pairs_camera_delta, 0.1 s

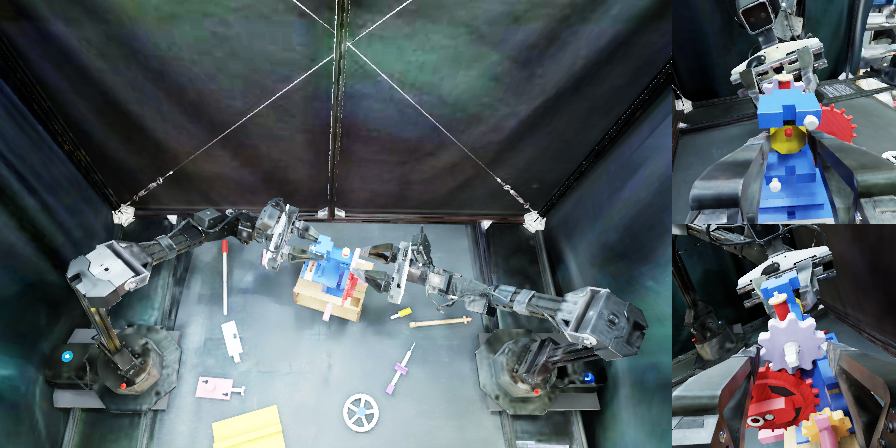R 52 83 1061, -96 -27 8, 24 -67 71, 51. L -31 59 1069, 95 28 -11, -30 84 -45, 27. Camera 1231, 3 -45 -89

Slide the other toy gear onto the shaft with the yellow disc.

R: position x=+7 y=+0 z=+6 rotation rx=+0.0 ry=+0.6 rz=+0.2 grip=+9 | L: position x=+0 y=+0 z=+0 rotation rx=+0.0 ry=-0.1 rz=+0.0 grip=-11
